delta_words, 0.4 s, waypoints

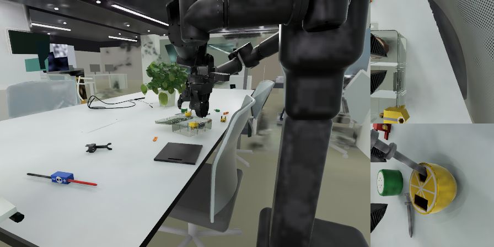R -4 258 1276, -18 71 68, -97 0 -26, 56. L 74 217 904, 0 100 0, -68 0 -73, 18. Camera 297, 0 28 96, 100 1 0

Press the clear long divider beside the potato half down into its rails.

R open 1 L left 1 down 13 away 1 tipaway 0 close 1
